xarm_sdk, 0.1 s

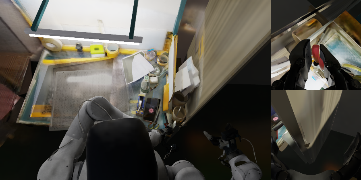R 250 -449 206, 91 35 -25, 35 -94 -2, 126. L 264 -246 43, 41 -61 -68, -20 67 -72, 14. Camera 17 -46 1160, 41 2 -91, 3 -100 0
right.set_servo_cartesian([249.5, -448.9, 205.6, -175.4, -75.8, 16.1])
right.set_gripper_position(850)
left.set_servo_cartesian([263.6, -245.6, 42.9, -133.7, 8.4, -154.3])
left.set_gripper_position(95)

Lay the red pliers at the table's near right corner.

left.set_servo_cartesian([263.5, -246.0, 37.7, -133.5, 8.8, -154.5])
left.set_gripper_position(0)
